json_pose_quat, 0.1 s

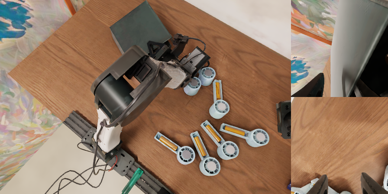R 426 -124 154, 57 8 -82, -58 -67 -47, 38. L 393 346 122, 29 94 -17, 42 -28 -86, 30. Camera 57 118 704, 26 21 -94, 61 -79 -1
{"right": {"position": [0.426, -0.124, 0.154], "rotation": [0.157, -0.877, 0.377, -0.255], "gripper": 0.038}, "left": {"position": [0.393, 0.346, 0.122], "rotation": [0.595, -0.759, -0.078, -0.252], "gripper": 0.030}}

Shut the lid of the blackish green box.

{"right": {"gripper": 0.039}, "left": {"position": [0.403, 0.335, 0.111], "rotation": [0.608, -0.764, -0.017, -0.216], "gripper": 0.028}}
